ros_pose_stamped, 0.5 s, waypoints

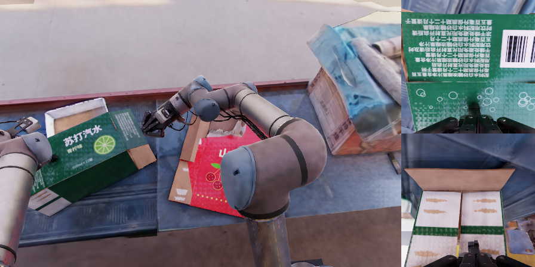R 546 215 135, -39 83 -40, -91 -42 1, 0. L 450 491 194, 15 -32 -94, 91 42 0, 1. Camera 60 25 995, 48 -4 -87, -8 -100 0
right_pose: {position: {x: 0.5465, y: 0.2147, z: 0.1355}, orientation: {x: -0.704, y: 0.452, z: 0.463, w: 0.292}}
right_gripper: {position: 0.0004}
left_pose: {position: {x: 0.4502, y: 0.4907, z: 0.1937}, orientation: {x: 0.529, y: 0.829, z: -0.095, w: 0.152}}
left_gripper: {position: 0.0006}

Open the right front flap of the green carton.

right_pose: {position: {x: 0.5500, y: 0.2073, z: 0.1558}, orientation: {x: -0.718, y: 0.458, z: 0.443, w: 0.281}}
right_gripper: {position: 0.0003}
left_pose: {position: {x: 0.4498, y: 0.4905, z: 0.1935}, orientation: {x: 0.529, y: 0.829, z: -0.095, w: 0.152}}
left_gripper: {position: 0.0000}
